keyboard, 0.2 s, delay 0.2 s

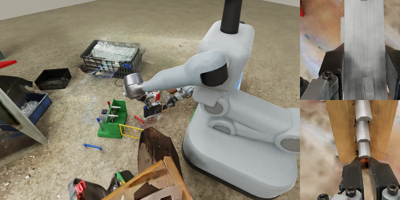R 106 1064 935, -76 57 -31, -38 0 93, 8. L 18 982 898, 52 82 22, 38 0 -93, 29. Camera 1090, 0 71 70, 100 0 0

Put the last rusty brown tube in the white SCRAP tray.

R> d10 f1 w3 x8 L> x29
